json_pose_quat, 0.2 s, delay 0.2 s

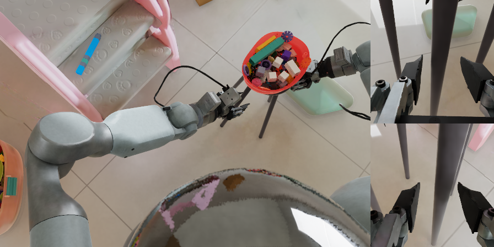R 415 -435 243, 30 74 -60, 94 -32 7, 43. L 396 -309 250, 14 -82 -56, -99 -16 -1, 43. Camera 119 14 1236, 26 -11 -96, -37 -93 0
{"right": {"position": [0.415, -0.435, 0.243], "rotation": [0.234, -0.717, -0.535, -0.382], "gripper": 0.043}, "left": {"position": [0.396, -0.309, 0.250], "rotation": [0.302, 0.671, -0.574, 0.359], "gripper": 0.043}}

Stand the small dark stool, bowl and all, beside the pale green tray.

{"right": {"position": [0.402, -0.471, 0.278], "rotation": [0.234, -0.717, -0.533, -0.383], "gripper": 0.092}, "left": {"position": [0.391, -0.269, 0.283], "rotation": [0.302, 0.671, -0.573, 0.360], "gripper": 0.092}}
